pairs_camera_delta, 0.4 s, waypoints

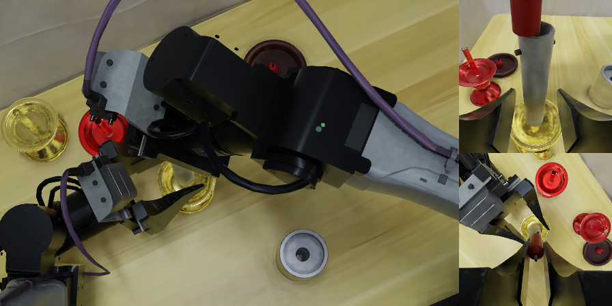R -61 -11 730, -64 3 77, 23 -95 22, 16. L -55 20 849, 88 -47 5, 47 86 -22, 49. Camera 958, 0 -23 -97

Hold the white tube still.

R: position x=+6 y=-2 z=-14 rotation rx=+0.8 ry=-3.6 rz=+0.9 grip=-15 | L: position x=+0 y=+0 z=+0 rotation rx=+0.1 ry=+0.0 rz=+0.0 grip=+1
